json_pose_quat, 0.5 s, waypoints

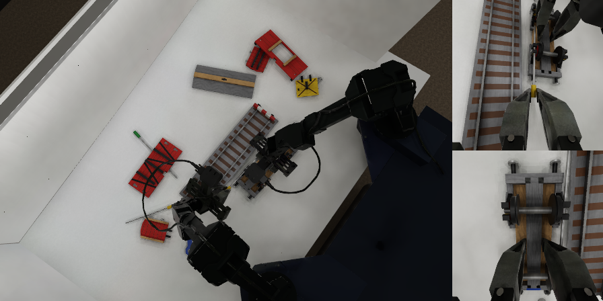R 213 -8 22, 2 17 -98, 99 -12 0, 24. L 267 138 45, -25 -63 -74, -96 7 26, 8. Camera 177 251 1280, 13 -17 -98, -80 -60 0
{"right": {"position": [0.213, -0.008, 0.022], "rotation": [0.058, -0.745, -0.662, -0.065], "gripper": 0.024}, "left": {"position": [0.267, 0.138, 0.045], "rotation": [0.335, 0.665, -0.652, 0.141], "gripper": 0.008}}

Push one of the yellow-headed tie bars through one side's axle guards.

{"right": {"rotation": [0.058, -0.745, -0.661, -0.065], "gripper": 0.000}, "left": {"position": [0.266, 0.123, 0.046], "rotation": [0.334, 0.666, -0.652, 0.141], "gripper": 0.000}}
